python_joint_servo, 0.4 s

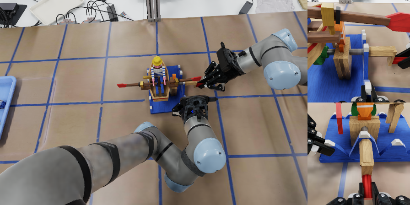R joints 78 -58 104 -121 -48 -112, 600 -188 37, -5 69 -72, 100 7 0, 15. L joints -135 -135 -105 10 127 -35, 524 -115 44, 79 5 -62, 7 -100 0, 10. Camera 226 -16 698, 41 4 -91, -2 -100 -5
right.servo_j([1.353, -1.013, 1.807, -2.111, -0.829, -1.960])
right.gripper.move(0.015)
left.servo_j([-2.363, -2.358, -1.826, 0.173, 2.212, -0.618])
left.gripper.move(0.010)

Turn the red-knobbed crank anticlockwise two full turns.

right.gripper.move(0.029)
left.gripper.move(0.023)
